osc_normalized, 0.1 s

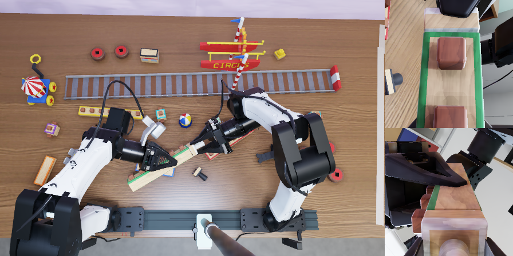R 204 -8 155, -42 89 -17, -74 -45 -50, 31. L 165 60 150, -16 -93 -34, -44 -24 86, 31. Camera 40 21 912, 28 -2 -96, 0 -100 2

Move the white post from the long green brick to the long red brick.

[0.000, 0.000, 0.000, 0.000, 0.000, 0.000, 1.00, 0.000, -0.001, 0.002, 0.004, -0.003, -0.001, 1.00]
